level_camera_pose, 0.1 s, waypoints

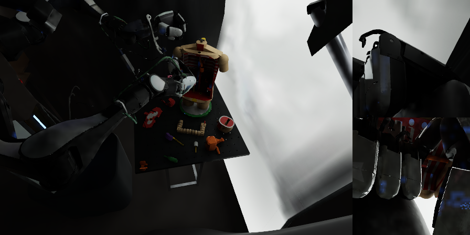R -1 379 614, 30 -57 76, -66 -70 -27, 0, tips 52 90 69, 52 66 74, 28 80 14, 41 79 -2, 54 79 -14. L 17 314 725, 59 -45 -67, 72 -8 69, 4, tips 39 -89 70, 38 -58 71, 23 -73 15, 37 -72 0, 53 -72 -12. Camera 630, -1 76 65, 100 2 0
R500595403530443576434430473000t500500500i500500500m500500500r500500500l500500500 L504578431559455433572492569004t500500500i500500500m500500500r500500500l500500500

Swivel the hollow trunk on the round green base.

R499595409530443576433431474000 L504579431558455433573492568010t500501500i500499500
